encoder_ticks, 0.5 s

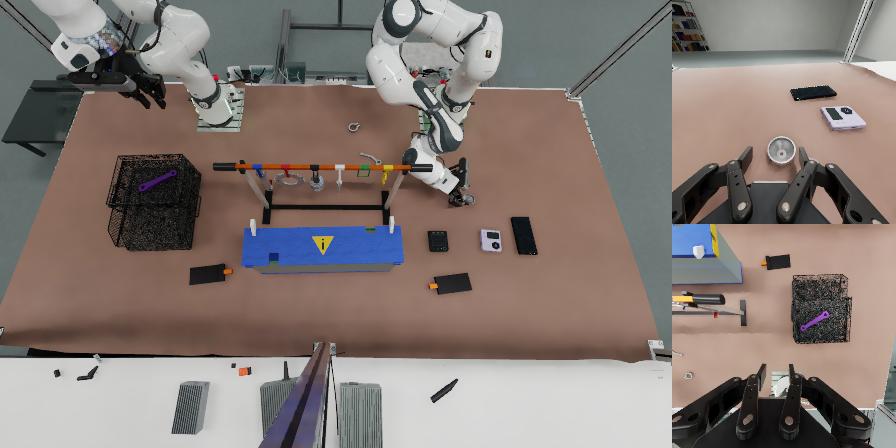R joints 55 -51 -29 -133 -23 86 34, 322 -480 438, -1 0 -100, -1 -100 0, 40. L joints 77 -72 -120 -146 -33 147 -95, 405 560 37, 13 81 -58, 99 -17 -1, 75. Camera 868 27 1050, -31 0 -95, -1 100 0
2672,1463,1721,531,1792,3026,2430,40,2920,1234,682,384,1674,3720,970,75

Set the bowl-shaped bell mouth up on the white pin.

2672,1463,1721,531,1792,3027,2430,40,2950,1207,656,401,1661,3751,966,76
